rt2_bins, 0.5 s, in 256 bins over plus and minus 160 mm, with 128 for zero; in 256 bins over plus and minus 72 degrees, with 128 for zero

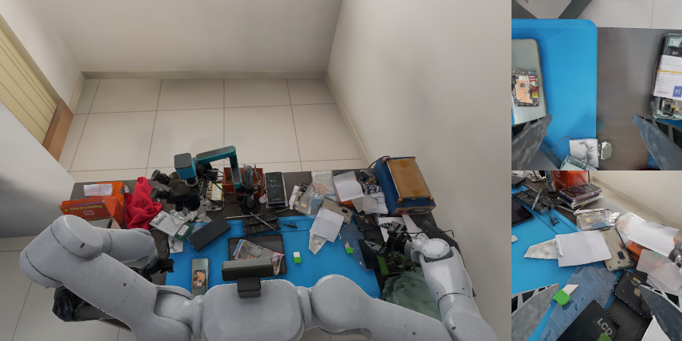R 284 -477 137, 63 44 -65, 65 -75 12, 82. L 220 328 128, 0 0 -100, 1 100 0, 82. Camera -127 -9 1244, 56 -4 -83, -8 -100 -1

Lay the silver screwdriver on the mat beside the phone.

0 179 187 98 98 128 176 2 128 128 128 128 128 128 0
